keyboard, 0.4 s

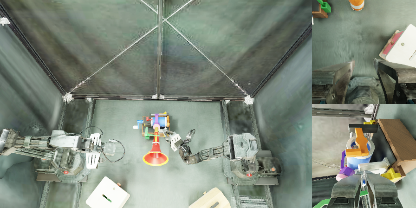R 52 1137 404, -55 25 79, 15 97 -20, 0. L -239 1008 234, 30 95 0, 0 0 -100, 32. Camera 1245, 1 89 45, 100 -1 0

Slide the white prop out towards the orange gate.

R> d5 f1 s3 L> x1
